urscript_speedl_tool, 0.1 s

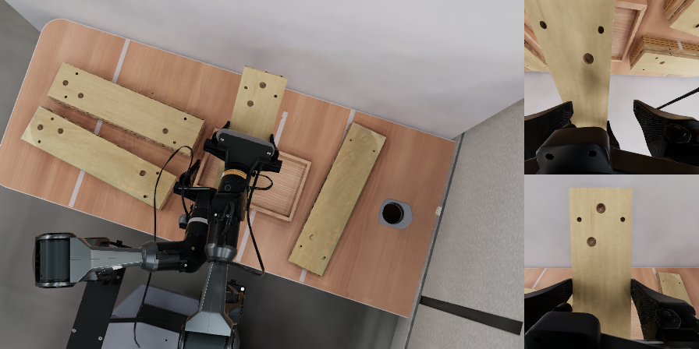R -26 1285 256, 18 60 78, 96 8 -28, 91. L -91 1327 178, 20 53 82, -97 2 23, 99. Camera 1521, 0 99 13, 100 0 0

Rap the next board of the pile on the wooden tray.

speedl(in_tool([-0.034, -0.014, 0.007, -0.06, -0.11, -0.01]), a=5) # right
rq_move(125) # right
speedl(in_tool([-0.001, -0.025, 0.007, 0.01, 0.00, 0.04]), a=5) # left
rq_move(0) # left
